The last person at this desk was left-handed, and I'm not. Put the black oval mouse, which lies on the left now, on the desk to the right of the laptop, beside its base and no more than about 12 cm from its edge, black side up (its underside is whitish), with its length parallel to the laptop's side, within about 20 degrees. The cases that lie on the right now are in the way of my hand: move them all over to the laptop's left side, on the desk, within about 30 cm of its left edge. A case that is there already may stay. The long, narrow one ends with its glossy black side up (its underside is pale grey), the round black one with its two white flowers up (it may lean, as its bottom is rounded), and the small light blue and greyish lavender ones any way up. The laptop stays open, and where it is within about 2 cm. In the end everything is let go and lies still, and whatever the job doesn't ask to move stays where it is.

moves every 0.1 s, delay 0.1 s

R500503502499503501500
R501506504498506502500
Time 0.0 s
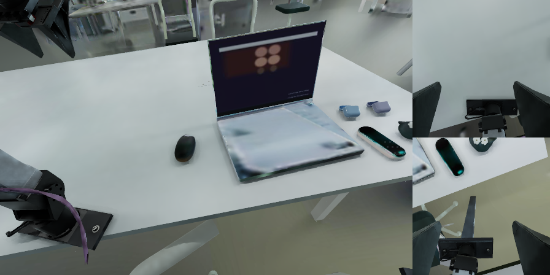C545 R630531315511588546598498480087 L411534360509590544598501479087

R502518510496517506500
R503528516493527509500
R503539523491540511500
R503545528491548510500
R504548530492555507500
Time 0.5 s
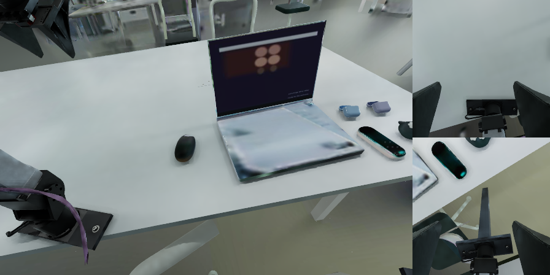C545 R631542320513593534589505455087 L411534360509590544598501479087

R505548530493558504500
R506547531495560500500
R507547532496561496500
R508547532498560492500
R509547533500558488500
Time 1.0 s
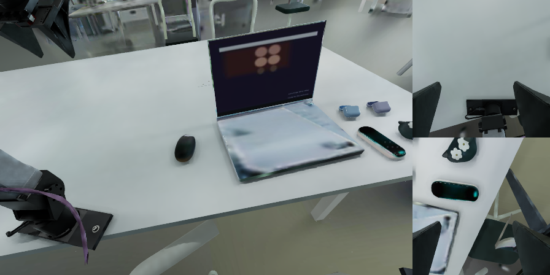C545 R631563331522597507540497408087 L411534360509590544598501479087

R510541532504552485500
R511535531506546483500
R510525524507534485500
R509519519507524487500
R508511513506514490500
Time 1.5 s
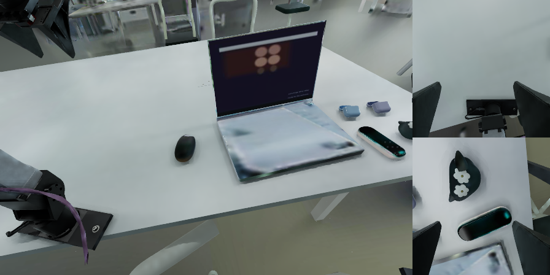C545 R632581340534593488485493401087 L411534360509590544598501479087

R505509506503508493500
R504509502500504495500
R502507502500502496500
R502505502500501497500
R501504502499501497500
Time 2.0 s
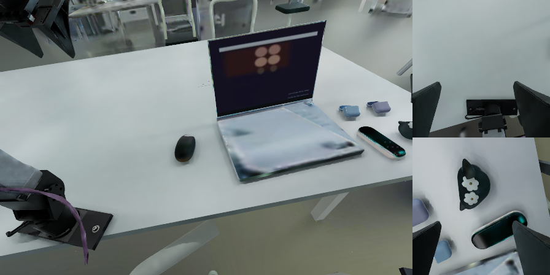C545 R634584342537592489476498403087 L411534360509590544598501479087

R501503502499500497500
R501503502500500497500
R502501502500500497500
hold
hold
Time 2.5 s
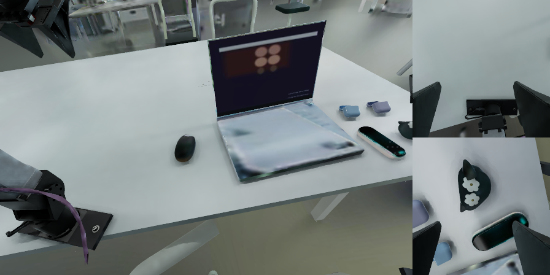C545 R634584343538592488476498403087 L411534360509590544598501479087

hold
hold
hold
hold
R502507500
R504515500
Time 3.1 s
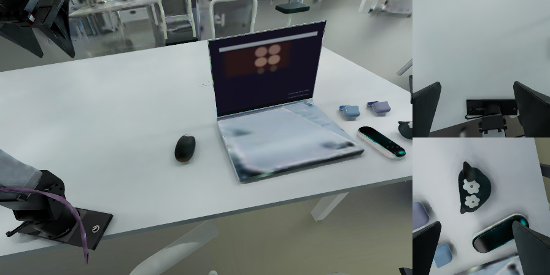C545 R634585343540591488475498403087 L411534360509590544598501479087

R508526498
R512533495
R513534493
R515532491497499500500
R513525492
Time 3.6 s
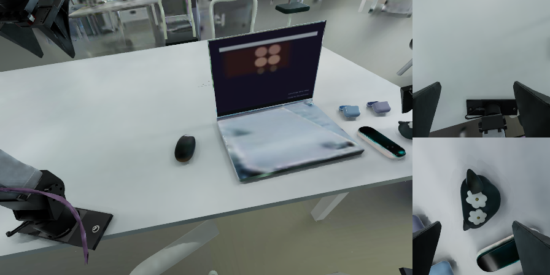C545 R636596344540591490475500403087 L411534360509590544598501479087

R511519492497499500500
R508512493
R507508494
R506504495
R506503495
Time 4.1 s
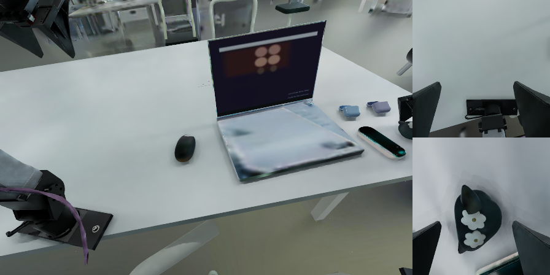C545 R638602343540591489475499403087 L411534360509590544598501479087

R506502496
R506502496
R505501496
R505501496
R504501497
R502501498
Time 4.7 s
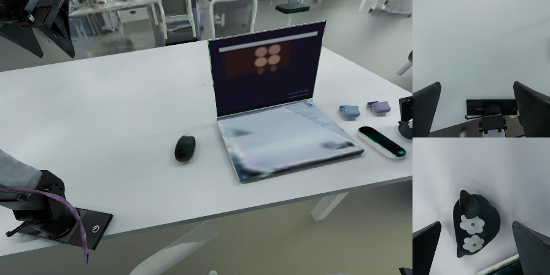C545 R639603342540591488475498403087 L411534360509590544598501479087

hold
hold
hold
hold
R500500500500500500460
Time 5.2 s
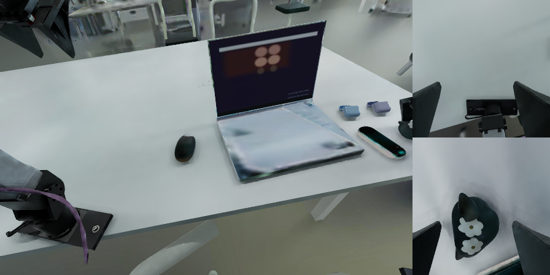C545 R639603342540591488476498403087 L411534360509590544598501479087

R500500500500500500460
R500500500500500500460
R500500500500500500460
R500500500500500500460
R500500500500500500460
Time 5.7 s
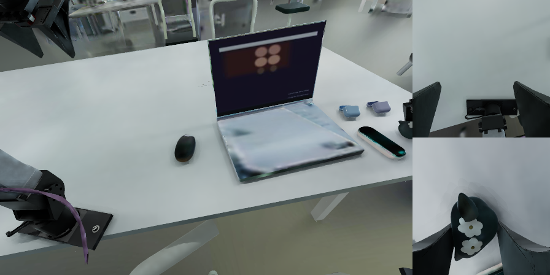C545 R639603342540591488476498403049 L411534360509590544598501479087

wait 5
R500489500
R500478500
R501458502
R502439509504500499490
R494438512507496499490
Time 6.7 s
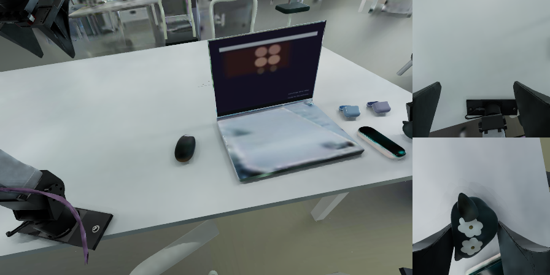C545 R639599339539590482476491403049 L411534360509590544598501479087

R485443510509493499490
R461454502508483500490
R439461499508475501490
R418468492506467502490
R411475489504464502490
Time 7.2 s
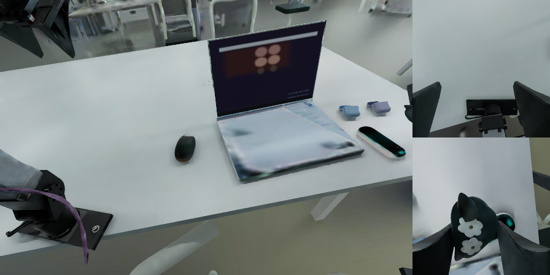C545 R627585338541591492493495400049 L411534360509590544598501479087

R408481486503462503490
R407483485503462503490
R408485484502462504490
R408486483502462504490
R409489483502462504490
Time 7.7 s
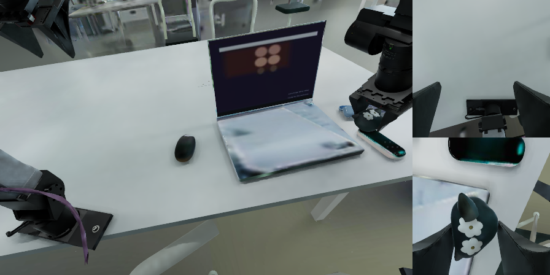C545 R589582333538591513545494411049 L411534360509590544598501479087

R408491482502462504490
R408493482502462504490
R406496485502462504490
R405500486502462503490
R405503485501461502490
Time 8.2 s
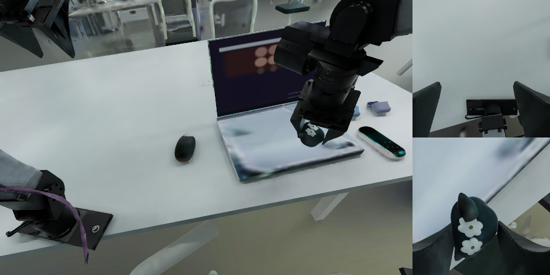C545 R552582326524592531584496446049 L411534360509590544598501479087

R404504484501461502490
R404505483501460502490
R408509482501461502490
R412512482500462502490
R430519485500469502490
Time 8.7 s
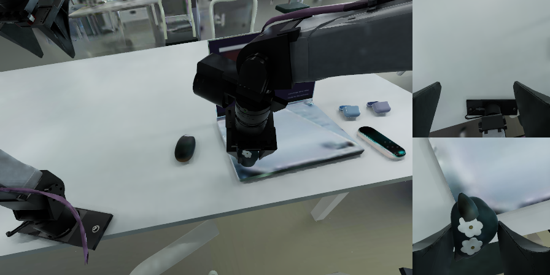C545 R515590320505591540600496495049 L411534360509590544598501479087

R445523488500475502490
R468522491500484502490
R480518494500491503490
R489512494499495502490
R495514491498496500490
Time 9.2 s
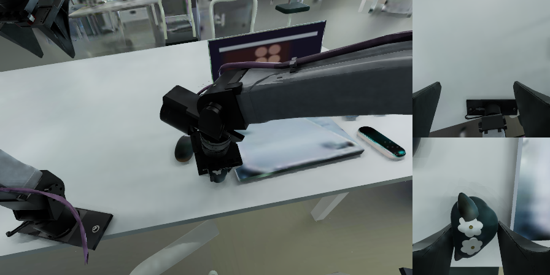C545 R499600319494591541598498518049 L411534360509590544598501479087

R494511491498497501490
R495509491498497501490
R495505491498498501490
R495505491498498501490
R495505491
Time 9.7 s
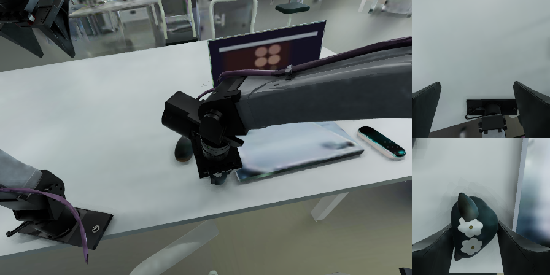C545 R499603319494591541598497520049 L411534360509590544598501479087

R495505491
R495505491
R495505491
R495505491
R495505491
R495505491
R495505491
R495505491
R495505491
R495505491
R495505491498498501535
R495505491498498501535
R495504491498498501529
R495501492
R497501494
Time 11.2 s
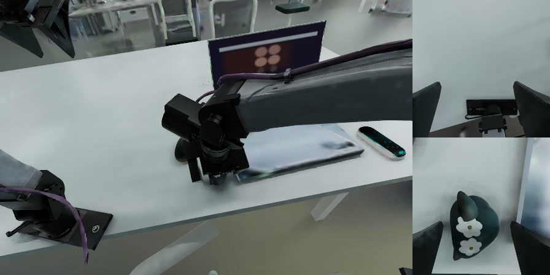C545 R499604318493591541598498520082 L411534360509590544598501479087

R497501495
R498501497
R499494496
R499488497
R502467498
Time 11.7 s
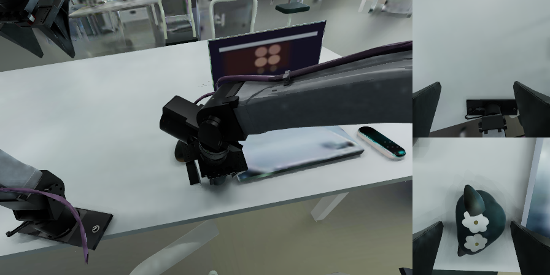C545 R498604316492591540598499522082 L411534360509590544598501479087

R501445498
R498433503503501504500
R499430509505502507500
R520439519505504508500
R538443527505505509500
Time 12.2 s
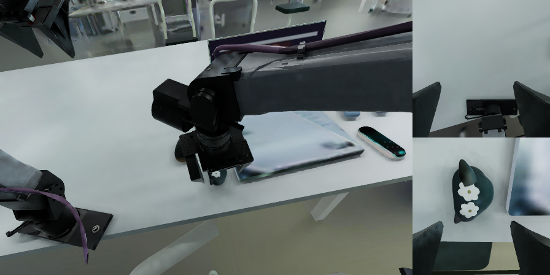C545 R501593313497593536597494523082 L411534360509590544598501479087

R564448536504506508500
R578454544505507507500
R586463544505506505500
R586468541505504504500
R586472538505503503500
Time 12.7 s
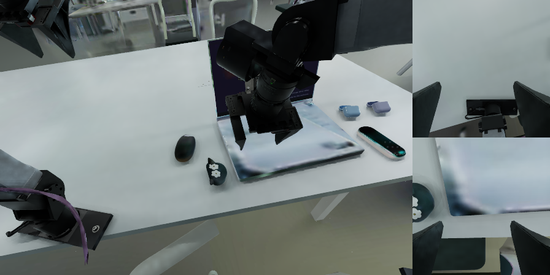C545 R527581326495592538599500512082 L411534360509590544598501479087

R586475537506502503500
R586479536507501503500
R586481535508501502500
R586485534508500501500
R586488534509500500500
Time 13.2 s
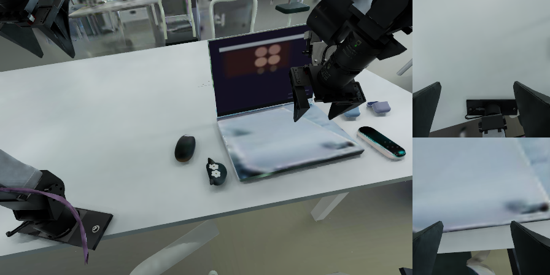C545 R563578341496590542600504503082 L411534360509590544598501479087

R586492533509500499500
R585494532509499497500
R578496530509499497500
R572500528508499496500
R552510518505498496500
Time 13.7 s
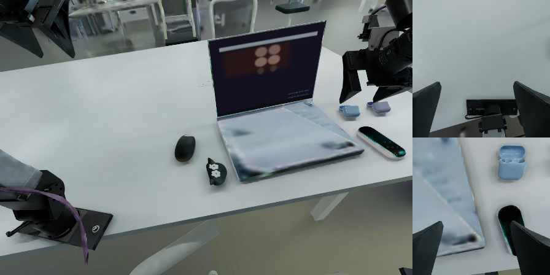C545 R598579356500585553600502496082 L411534360509590544598501479087

R536517511502498497500
R519514504501497498500
R510510502
R508504501
R509501501
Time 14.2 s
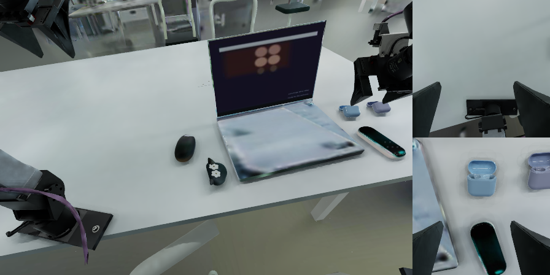C545 R608585360501584555600500499082 L411534360509590544598501479087

R509499501
R509498501
R509498501
R509498502
R507498501
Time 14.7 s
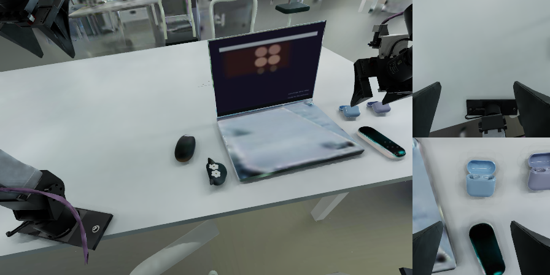C545 R609586360501584555600500499082 L411534360509590544598501479087

R503498501
R501498501
R501498501
R501498501
R501498501
R500498501
R500498501
R500498501
R500498501
R500498501
R500498501
R499505505500501500496
R499512509
R499524514500502500500
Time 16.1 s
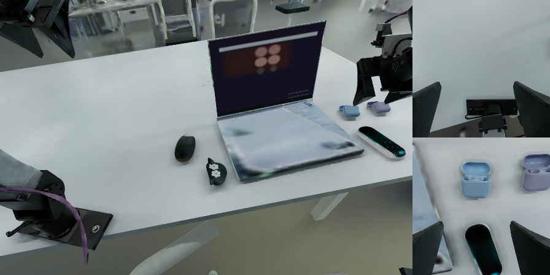C545 R610586361501583556600499498080 L411534360509590544598501479087

R499533516499503500500
R499535515498503500500
R499534512497504501500
R499526511498503501500
R499518511500503500500
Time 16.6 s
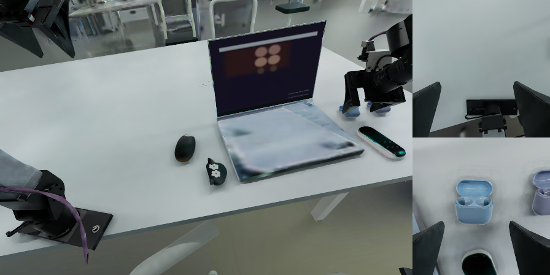C545 R611599367501583555600500498079 L411534360509590544598501479087

R499509510
R499504508
R499501506
R499500505
R499499505
